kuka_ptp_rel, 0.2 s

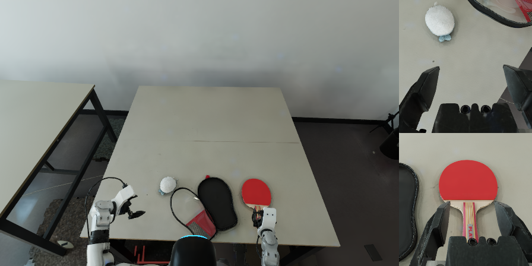R joints 8 -26 -27 -31 31 50 6, 292 -290 92, 92 -9 -39, -10 -100 0, 59. L joints -25 81 -4 16 -33 29 -80, 291 262 157, 40 -61 -68, -82 -57 2, 84. Camera -73 -16 1034, 67 1 -74, 1 -100 -1

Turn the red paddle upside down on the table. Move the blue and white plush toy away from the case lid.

R: PTP_REL {A1 1.28, A2 1.15, A3 2.19, A4 3.07, A5 -2.22, A6 -5.06, A7 0.99}
R: GRIP(57.9)
L: PTP_REL {A1 0.44, A2 -1.57, A3 0.29, A4 -2.28, A5 -0.42, A6 2.66, A7 4.35}
